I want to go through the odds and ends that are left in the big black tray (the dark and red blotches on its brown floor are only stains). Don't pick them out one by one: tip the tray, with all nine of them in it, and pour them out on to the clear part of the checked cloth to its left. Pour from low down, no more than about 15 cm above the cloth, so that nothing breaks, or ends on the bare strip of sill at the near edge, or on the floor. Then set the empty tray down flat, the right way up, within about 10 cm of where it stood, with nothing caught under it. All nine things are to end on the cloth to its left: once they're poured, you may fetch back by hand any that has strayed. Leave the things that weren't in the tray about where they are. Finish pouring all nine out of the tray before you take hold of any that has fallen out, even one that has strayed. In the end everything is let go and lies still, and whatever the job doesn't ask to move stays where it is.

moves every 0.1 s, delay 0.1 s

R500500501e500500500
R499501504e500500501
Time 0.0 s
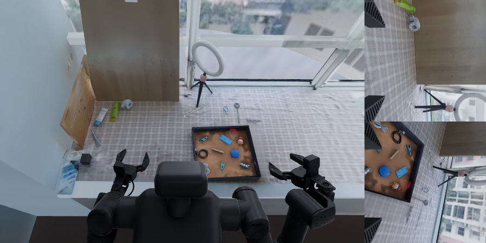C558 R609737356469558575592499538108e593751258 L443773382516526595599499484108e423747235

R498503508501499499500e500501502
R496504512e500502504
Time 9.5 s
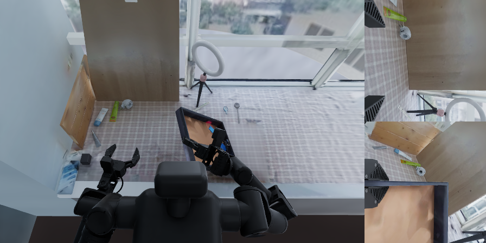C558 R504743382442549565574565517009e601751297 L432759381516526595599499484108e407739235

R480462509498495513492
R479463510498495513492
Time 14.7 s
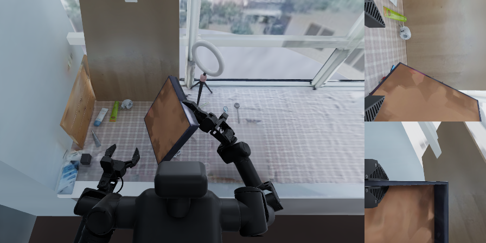C558 R502711413421472555456588482008e593755306 L432759381516526595599499484108e407739235

R513475480507502485493
R511478483508502485493
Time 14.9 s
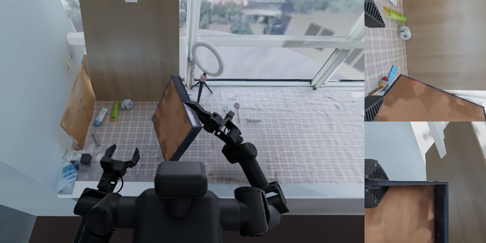C558 R505706409419479555467593486008e598752304 L432759381516526595599499484108e407739235

R508482487508501484493
R507484489507502484493
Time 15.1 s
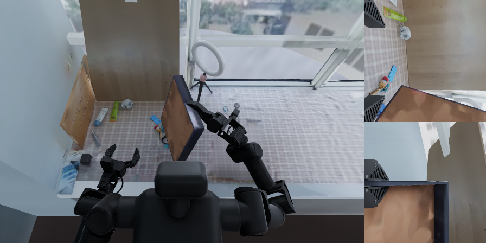C558 R507704406418487555479597491008e603748304 L432759381516526595599499484108e407739235

R506483491508502484493e513486510
R504484491508501484493e511485512
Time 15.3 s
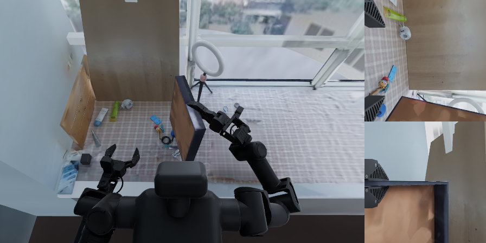C558 R508703404417496556492600495008e606745306 L432759381516526595599499484108e407739235

R505484494507502484493
R505485494507502484493
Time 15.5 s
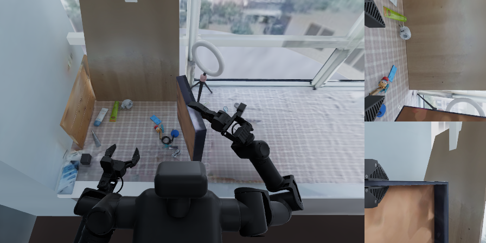C558 R509702403418503557502600498008e608743307 L432759381516526595599499484108e407739235

R504485494508502484493
R503487494507502483493
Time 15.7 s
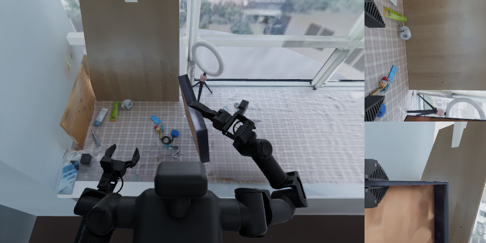C558 R510700402420511558515599502008e611739310 L432759381516526595599499484108e407739235

R503488494506501483493
R503487495507501483493
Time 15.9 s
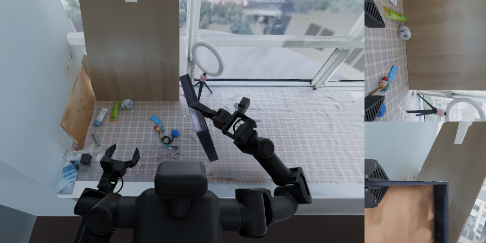C558 R511699400423522561531595505008e614733314 L432759381516526595599499484108e407739235

R503487496507502483493
R503487495506502483493
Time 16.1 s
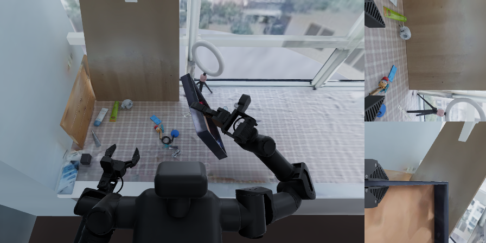C558 R512698399428530562544590508008e616728318 L432759381516526595599499484108e407739235

R503487495506501483493
R503487496506501483493
